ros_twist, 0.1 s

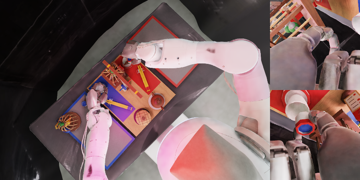R 579 -108 140, 1 1 -100, -100 -5 -1, 28, tips -47 -76 198, -45 -113 199, -25 -78 96, -5 -80 91, 13 -87 81. L 578 98 108, 19 -75 -63, 92 37 -16, 0, tips -38 90 188, -40 96 188, -27 76 99, -5 79 94, 13 84 84. Camera 381 40 1010, 6 -6 -100, -69 -73 0

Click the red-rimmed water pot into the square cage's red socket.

right_twist: {linear: {x: 0.001, y: 0.003, z: -0.002}, angular: {x: 0.00, y: 0.00, z: 0.00}}
right_gripper: {position: 0.000}
right_thumb: {thumb_x: 0.000, thumb_y: 0.000, thumb_z: 0.000}
right_index: {index_x: 0.000, index_y: 0.000, index_z: 0.000}
right_middle: {middle_x: 0.000, middle_y: 0.000, middle_z: 0.000}
right_ring: {ring_x: 0.000, ring_y: 0.000, ring_z: 0.000}
right_little: {little_x: 0.000, little_y: 0.000, little_z: 0.000}
left_twist: {linear: {x: -0.003, y: -0.019, z: -0.002}, angular: {x: 0.00, y: 0.00, z: 0.00}}
left_gripper: {position: 0.000}
left_thumb: {thumb_x: 0.000, thumb_y: 0.000, thumb_z: 0.000}
left_index: {index_x: 0.000, index_y: 0.000, index_z: 0.000}
left_middle: {middle_x: 0.000, middle_y: 0.000, middle_z: 0.000}
left_ring: {ring_x: 0.000, ring_y: 0.000, ring_z: 0.000}
left_little: {little_x: 0.000, little_y: 0.000, little_z: 0.000}
